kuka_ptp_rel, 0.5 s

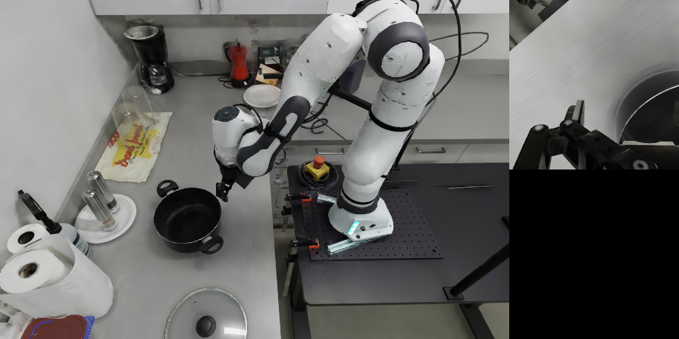R joints -39 -4 34 -154 2 150 29, 411 -46 185, -1 0 -100, 59 81 -1, 88. Camera 349 607 1000, -1 -68 -73, -100 2 0

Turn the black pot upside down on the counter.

PTP_REL {A1 6.64, A2 9.64, A3 6.38, A4 9.42, A5 -11.75, A6 -3.11, A7 31.84}
